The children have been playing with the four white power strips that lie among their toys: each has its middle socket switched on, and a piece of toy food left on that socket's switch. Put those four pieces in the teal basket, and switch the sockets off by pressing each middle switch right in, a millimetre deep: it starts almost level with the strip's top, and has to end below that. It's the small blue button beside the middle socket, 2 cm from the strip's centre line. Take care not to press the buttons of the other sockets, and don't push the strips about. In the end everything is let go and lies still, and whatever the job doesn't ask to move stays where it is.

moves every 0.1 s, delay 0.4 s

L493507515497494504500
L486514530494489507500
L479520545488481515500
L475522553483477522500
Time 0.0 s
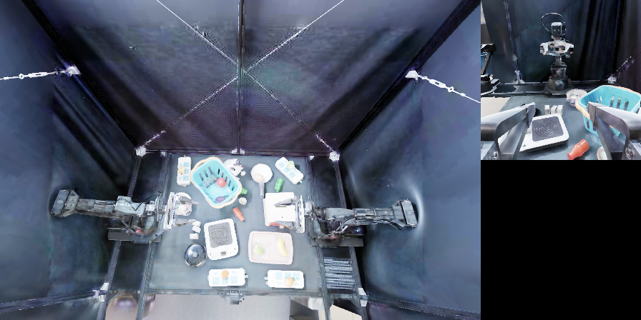C564 R542741303400501504496495400062 L460737301600498496504505600063

L475520551480475524500
L475516548478474522500
L477514546478473520500
L477514545478473520500
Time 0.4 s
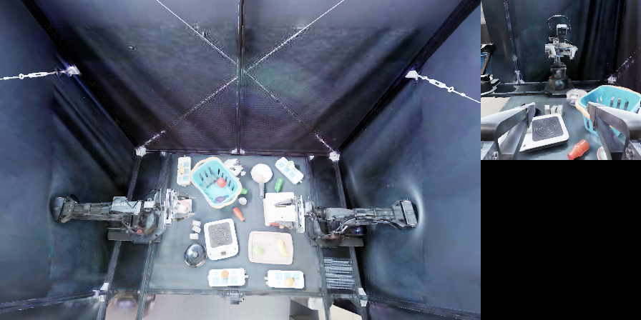C564 R542741303400501504496495400062 L455744313598516513485515598063

L478513544477472518500
L478513543476471517500
L479513542475469516500
L479512542475469515500
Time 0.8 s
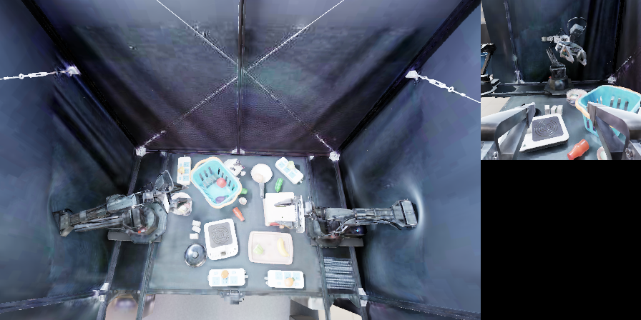C564 R542741303400501504496495400062 L448750329581548533449530580063

L478514542475468515500
L477516543475468514500
L476520544475467513500
L476523545475466513500
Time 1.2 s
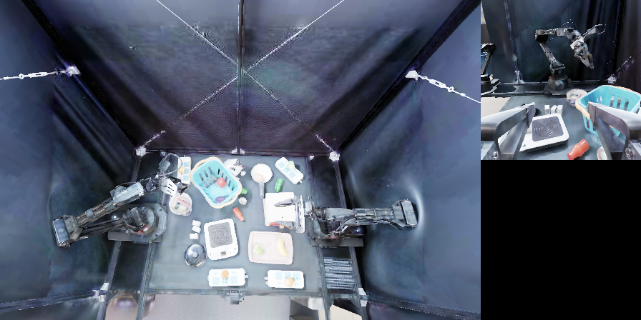C564 R542741303400501504496495400062 L442758347549579538414535538063

L476532545476466513500
L475540546477467512500
L479540538485476508500
L484538531492483504500
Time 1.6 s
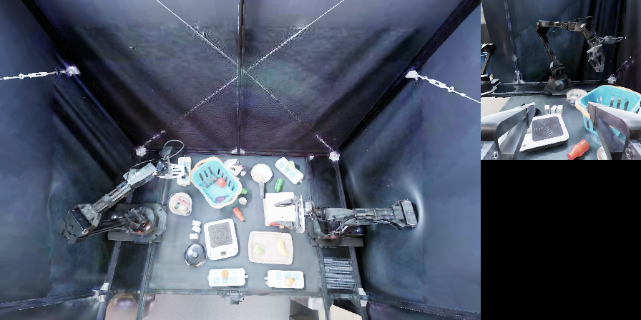C564 R542741303400501504496495400062 L436766362522594526403524496063

L492520518498491501500
L497505511500496500500
L499496506
L499494505
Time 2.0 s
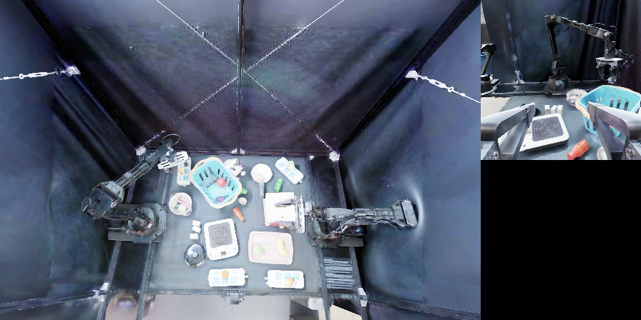C564 R542741303400501504496495400062 L429783376504600508408507462063

L499493504502498499500
L499493504502498499500
L499493504
L499494503
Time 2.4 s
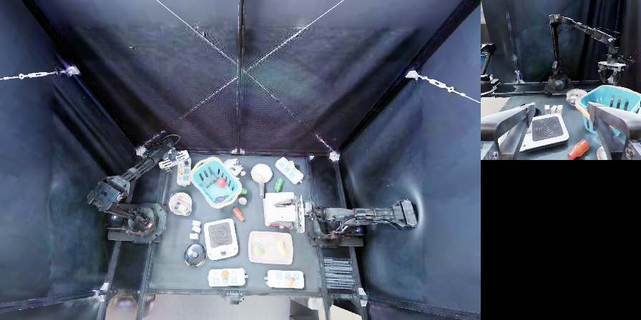C564 R542741303400501504496495400062 L429786378503600506408505460063

L500495501
L500497501
hold
hold
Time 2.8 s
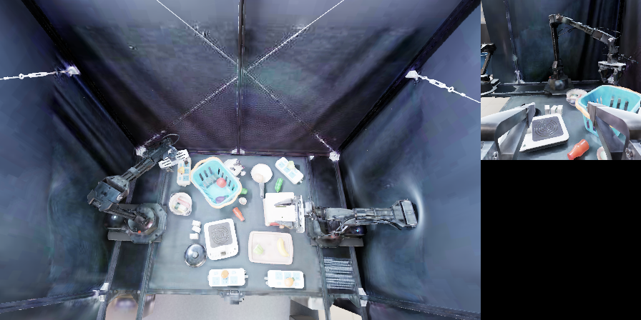C564 R542741303400501504496495400062 L428785379504600507409506459063

hold
hold
L495518504501513501500
L490536508502524502500
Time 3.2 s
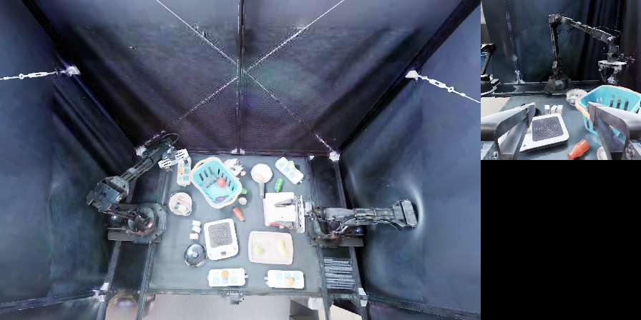C564 R542741303400501504496495400062 L428784379504600508408507461063

L490550504500519503500
L494554499499509502500
L498539496498504501500
L498524494498502501500
L498514494
L498510495
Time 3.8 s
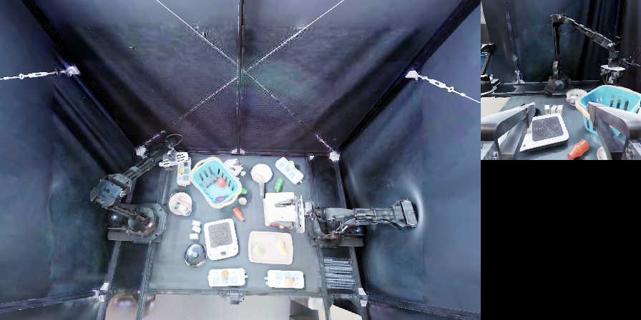C564 R542741303400501504496495400062 L426797381505599511403507479063

L497509494497501502500
L497509494497501502500
L498508494497500501460
L498507495498500501460
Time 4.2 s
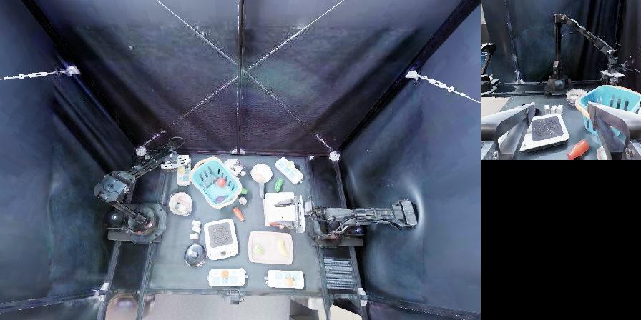C564 R542741303400501504496495400062 L427800381505599511402507480063

L498506495498500501460
L499504497499501500469
L499504497499501501469
L499503497499500501469
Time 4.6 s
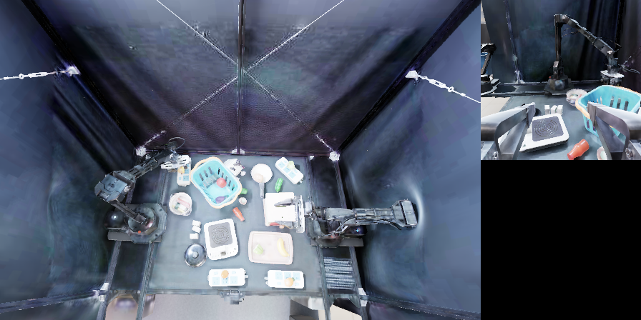C564 R542741303400501504496495400062 L426801381504599510402506480031

L499503497
L499503497
L498503497
L499503497
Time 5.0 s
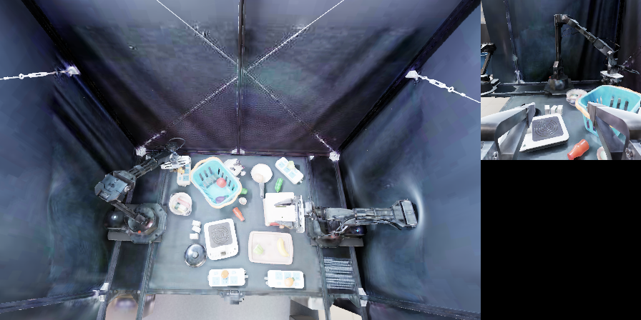C564 R542741303400501504496495400062 L426801380504599509402506480031

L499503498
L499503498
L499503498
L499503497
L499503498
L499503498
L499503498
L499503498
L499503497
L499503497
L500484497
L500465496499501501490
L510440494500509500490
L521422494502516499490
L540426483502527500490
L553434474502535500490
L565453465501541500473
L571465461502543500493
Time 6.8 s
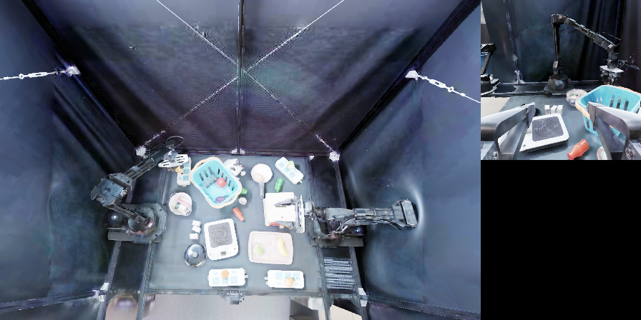C564 R542741303400501504496495400062 L428784376502600506400503492029

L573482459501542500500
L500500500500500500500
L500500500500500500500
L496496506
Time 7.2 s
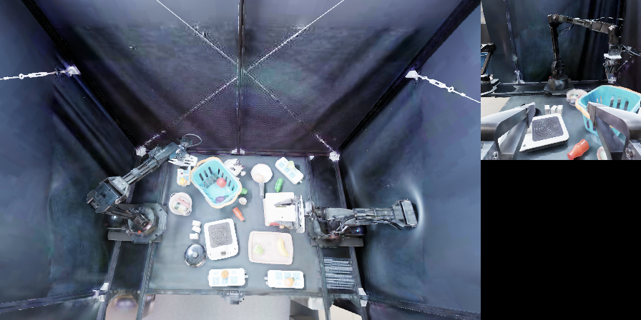C564 R542741303400501504496495400062 L445771364503600504406501533000

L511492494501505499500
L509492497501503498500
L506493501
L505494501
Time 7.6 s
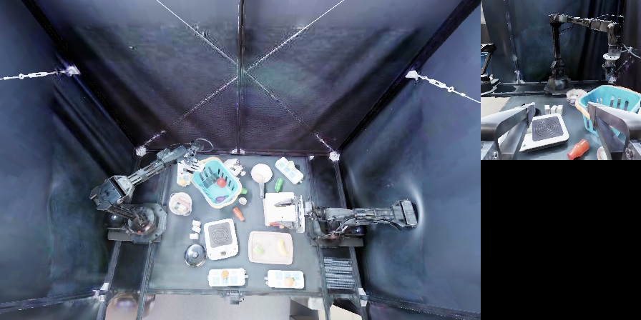C564 R542741303400501504496495400062 L449772360501600503410499544000

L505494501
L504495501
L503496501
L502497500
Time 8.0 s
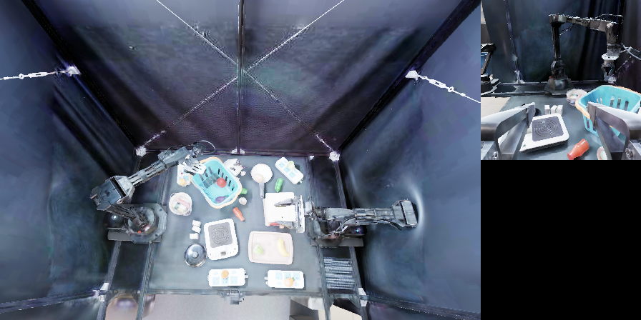C564 R542741303400501504496495400062 L450771359501600503411500545000

hold
hold
hold
hold
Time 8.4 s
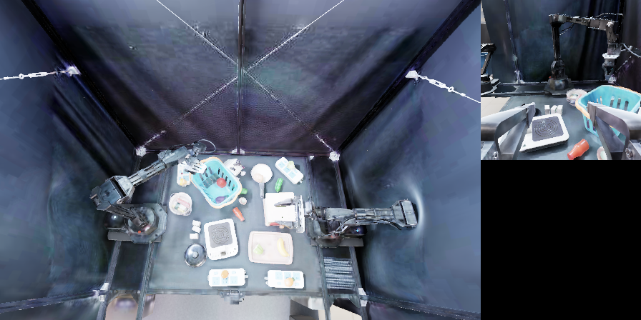C564 R542741303400501504496495400062 L451770360502600503411501545000

hold
L485500499501511498540
L470501499501522496540
L461506499502530495540
L459510500502532494532
L464515499503535494519
L467519498504535494508
L472529498506536494500
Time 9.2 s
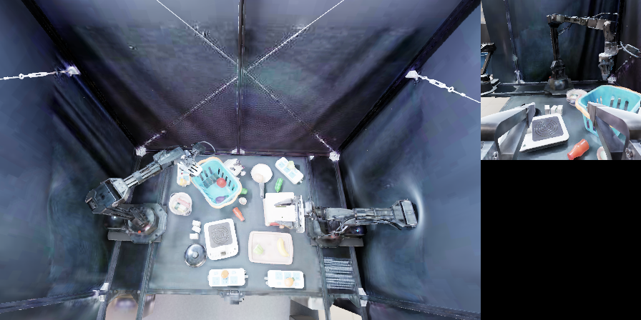C564 R542741303400501504496495400062 L443770359508600504426503567043

L476536498507537494500
L488552498504526495500
L498564498501515497500
L504560498499506499500
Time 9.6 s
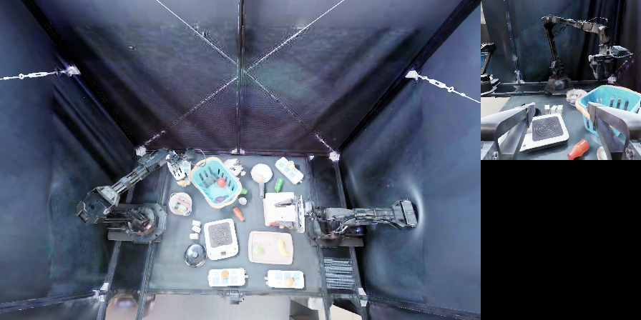C564 R542741303400501504496495400062 L430775358517598504468502595061

L505550497
L502533496
L501521494497500501500
L499513494497500501500
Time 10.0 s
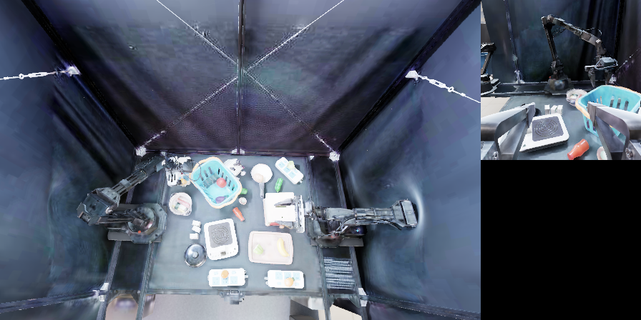C564 R542741303400501504496495400062 L427794359524597505495496600061

L498510494497500501500
L498508494497499501500
L498508494497499501500
L498508494497499501460
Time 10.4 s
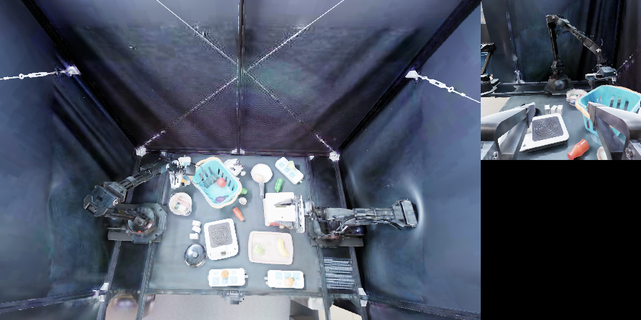C564 R542741303400501504496495400062 L428799360524597505495496600061

L498508494497499501460
L498506495498500501460
L498504497498500501470
L499503497499500500470
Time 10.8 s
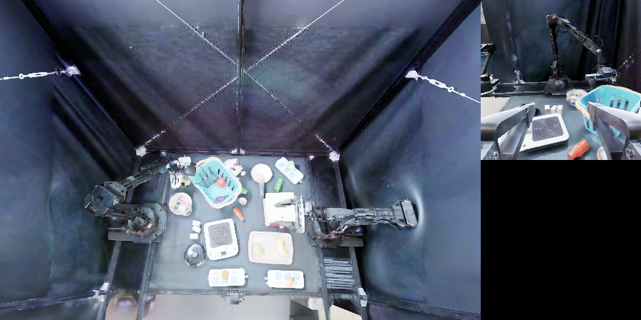C564 R542741303400501504496495400062 L428800359524597505495496600049

L499503497499500500470
L499503497
L499502497
L499502497
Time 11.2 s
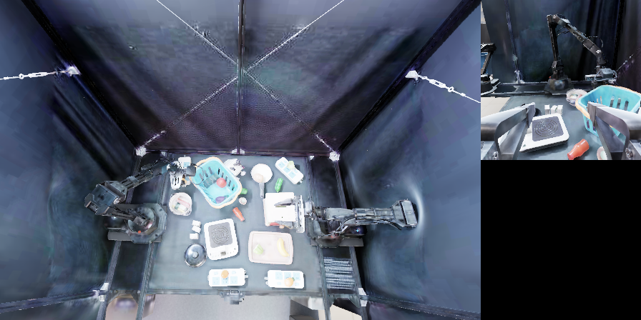C564 R542741303400501504496495400062 L428800359523597504495497600030

L499503497
L499503497
L499503497
L499502498
L499503497
L499503497
L498503497
L499503497
L499502497
L499502497
L499503497
L499502497
L498503497
L498503497498500501520
L499502497499500501520
L499502497499500501518
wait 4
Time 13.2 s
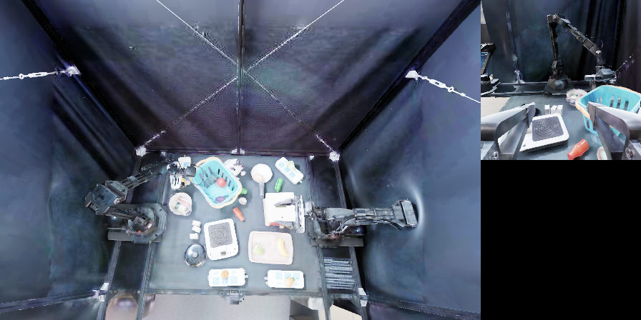C564 R542741303400501504496495400062 L428801358523597503495498600049

L496503500
L492506500
L491506501
L491505502
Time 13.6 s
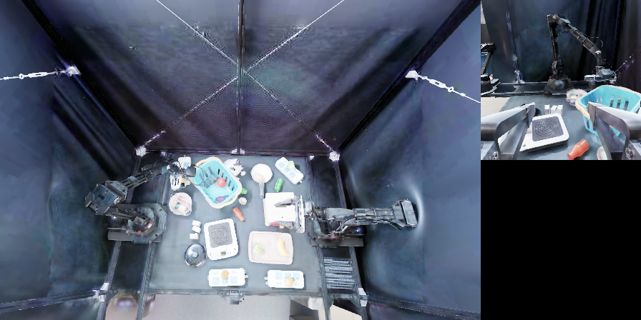C564 R542741303400501504496495400062 L427801358523597503495498600050

L494503502
L496501502
L498501502500500499460
L498501502500500499460
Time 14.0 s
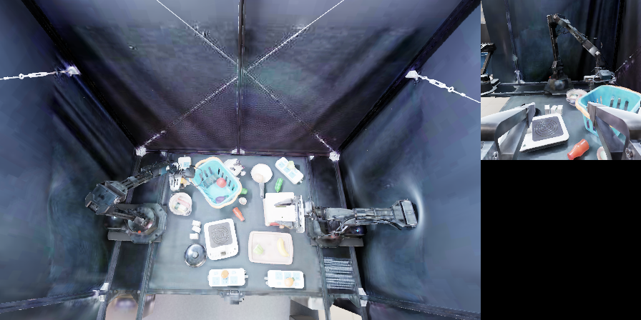C564 R542741303400501504496495400062 L425803357522597503496498600050

L498501502500499500463
L498500502500499500468
L498500502500499500468
L499500502500500500468
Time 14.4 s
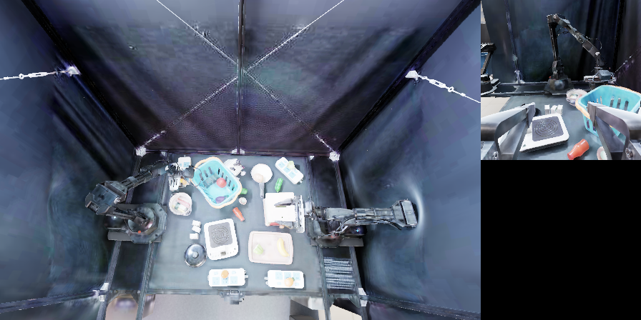C564 R542741303400501504496495400062 L425803357523597502496499600033

hold
hold
hold
hold
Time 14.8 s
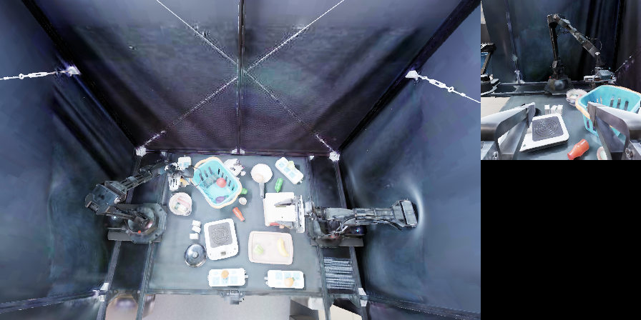C564 R542741303400501504496495400062 L425803358523597502495499600033

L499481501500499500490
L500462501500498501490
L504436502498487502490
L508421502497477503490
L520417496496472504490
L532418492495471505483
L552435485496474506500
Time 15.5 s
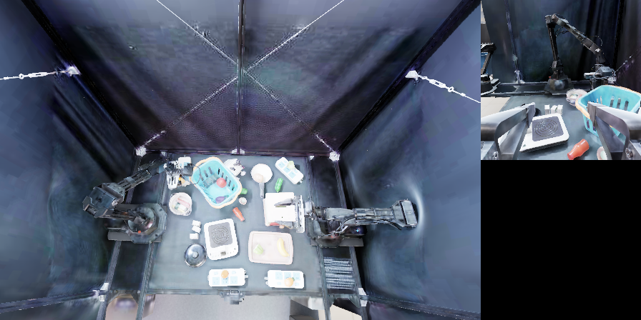C564 R542741303400501504496495400062 L424794358520598501488501599033

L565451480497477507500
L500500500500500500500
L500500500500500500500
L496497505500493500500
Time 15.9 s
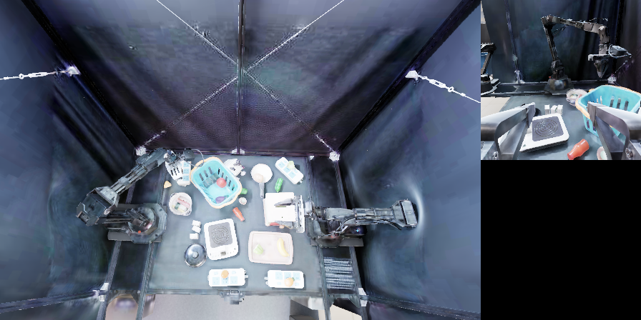C564 R542741303400501504496495400062 L434767357512599501449505586000

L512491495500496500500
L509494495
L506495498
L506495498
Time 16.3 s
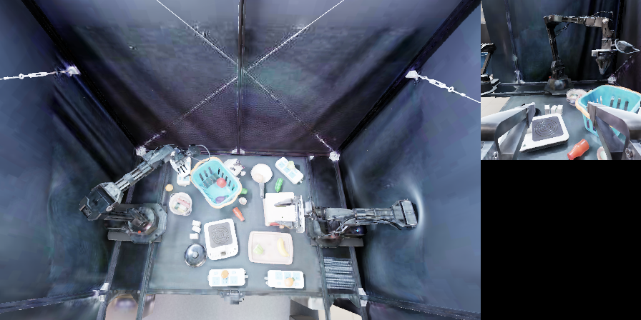C564 R542741303400501504496495400062 L438766356508600500441505581000

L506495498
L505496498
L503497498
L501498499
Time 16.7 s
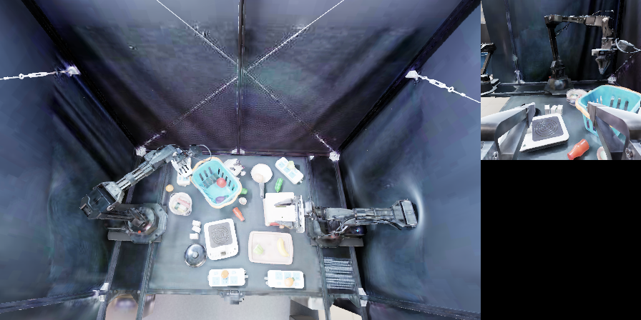C564 R542741303400501504496495400062 L439765356508600500441505581000

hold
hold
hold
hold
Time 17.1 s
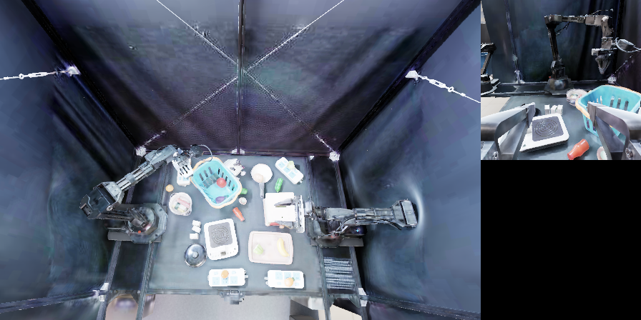C564 R542741303400501504496495400062 L440765355508600500441505581000

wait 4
L493502509498486499500
L485505517495471499500
L479509522493459499500
L477512523491456500500
L480515519490456500500
L482517517489456500500
